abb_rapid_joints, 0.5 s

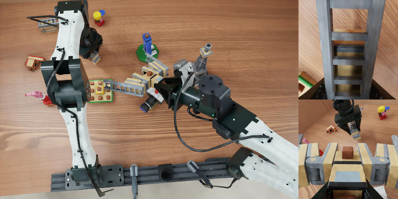R joints 40 60 37 2 -12 20, 254 4 224, 57 75 -34, 63 -66 -41, 31. L joints 0 139 125 -79 2 -47, 459 249 70, -4 -1 -100, 74 -67 -2, 31. Camera -4 50 883, 31 -1 -95, -7 -100 -1
T_ROB_R: MoveAbsJ [40.3,60.3,36.7,2.1,-12.3,20.3], vmax, fine, tool0;
T_ROB_R: g_MoveTo 30.9;
T_ROB_L: MoveAbsJ [0.0,139.1,125.2,-79.0,2.3,-47.0], vmax, fine, tool0;
T_ROB_L: g_MoveTo 30.8;

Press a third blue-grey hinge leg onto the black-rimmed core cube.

T_ROB_R: MoveAbsJ [51.6,63.3,32.2,6.7,-0.1,9.2], vmax, fine, tool0;
T_ROB_R: g_MoveTo 15.3;
T_ROB_L: MoveAbsJ [0.5,121.5,104.8,-75.0,9.7,-48.5], vmax, fine, tool0;
T_ROB_L: g_MoveTo 15.8;
